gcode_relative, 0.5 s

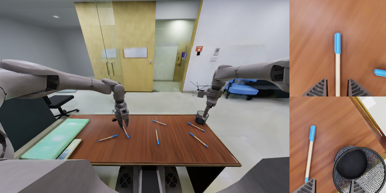R 317 -486 127, 5 -3 -100, 77 -64 6, 48. L 256 194 56, 0 -1 -100, -52 86 -1, 29. Base. Camera -241 26 590, 89 0 -46, -1 -100 -1

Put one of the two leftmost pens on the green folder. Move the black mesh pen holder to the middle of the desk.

T1 G91 G1 X2.6 Y4.7 Z-22.4 A-0.5 B-0.1 C0.1 S49.6
T2 G91 G1 X-8.1 Y-6.3 Z-21.6 A0.0 B0.1 C-0.3 S30.0
